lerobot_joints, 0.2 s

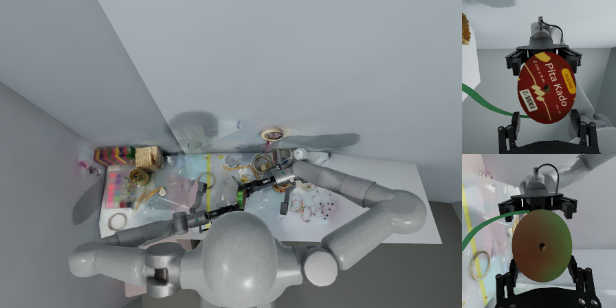R joints -80 121 46 -108 -41 -44 -34, 263 -35 255, -23 94 -25, 3 26 97, 68. L joints -18 65 82 -118 -119 12 -46, 191 -8 249, 19 -95 24, 4 25 97, 70. Camera 71 14 1275, 32 0 -95, -3 -100 -1
{"right_j1.pos": -80.2, "right_j2.pos": 121.0, "right_j3.pos": 45.9, "right_j4.pos": -108.3, "right_j5.pos": -40.6, "right_j6.pos": -44.4, "right_j7.pos": -33.5, "right_grip.pos": 96, "left_j1.pos": -18.3, "left_j2.pos": 64.7, "left_j3.pos": 82.1, "left_j4.pos": -117.5, "left_j5.pos": -119.0, "left_j6.pos": 12.0, "left_j7.pos": -46.2, "left_grip.pos": 99}

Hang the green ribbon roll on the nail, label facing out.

{"right_j1.pos": -80.2, "right_j2.pos": 121.0, "right_j3.pos": 45.9, "right_j4.pos": -108.3, "right_j5.pos": -40.6, "right_j6.pos": -44.4, "right_j7.pos": -33.5, "right_grip.pos": 38, "left_j1.pos": -19.3, "left_j2.pos": 63.8, "left_j3.pos": 81.4, "left_j4.pos": -117.1, "left_j5.pos": -120.1, "left_j6.pos": 12.6, "left_j7.pos": -45.2, "left_grip.pos": 100}
